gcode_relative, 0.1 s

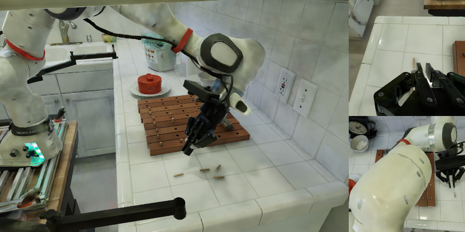R 496 -301 73, -61 -20 -77, -15 98 -13, 15. Camera 344 -796 500, 19 83 -52, 97 -23 0

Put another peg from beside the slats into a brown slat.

G91 G1 X-0.8 Y-4.0 Z-6.4 A0.7 B1.1 C-0.3 S14.5
